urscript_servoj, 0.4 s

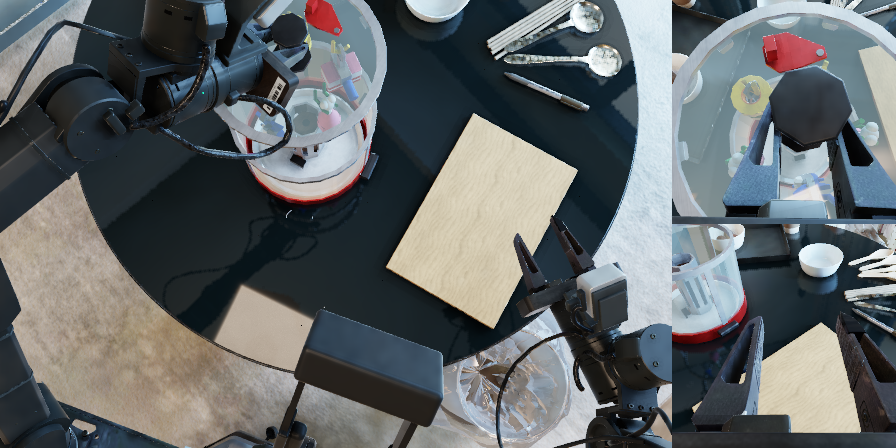R joints 13 86 -30 -71 27 -13, 422 -174 238, 75 64 -17, 65 -76 0, 44. L joints -29 92 -114 33 10 10, 496 164 360, 71 -32 -63, -41 -91 -1, 26. Camera 239 19 960, 15 6 -99, 34 -94 0
servoj([0.2315, 1.5028, -0.5300, -1.2392, 0.4753, -0.2303]) # right
rq_move(144) # right
servoj([-0.5121, 1.5973, -1.9900, 0.5792, 0.1737, 0.1747]) # left
rq_move(190) # left

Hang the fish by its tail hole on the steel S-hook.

servoj([0.2294, 1.4980, -0.5232, -1.2485, 0.4769, -0.2292]) # right
rq_move(142) # right
rq_move(255) # left
